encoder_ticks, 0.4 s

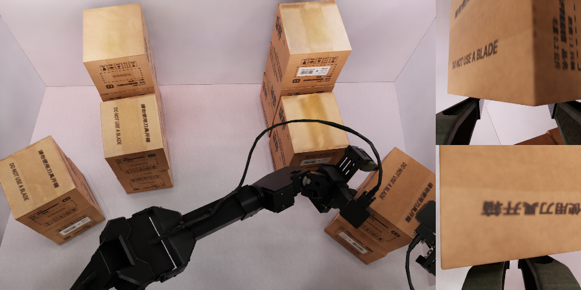R joints -58 -30 57 -141 -56 51, 204 -414 216, 53 13 -84, 70 -63 34, 6. L joints -59 38 -18 135 -21 -58, 301 -306 220, 18 -81 -56, -47 43 -77, 69. Camera 11 1 985, 44 0 -90, 0 -100 0
1386,1704,2702,440,1412,2630,6,1380,2480,1843,3585,1807,1385,69

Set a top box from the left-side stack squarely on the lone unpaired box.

1397,1729,2719,462,1412,2618,6,1353,2480,1835,3573,1811,1394,69
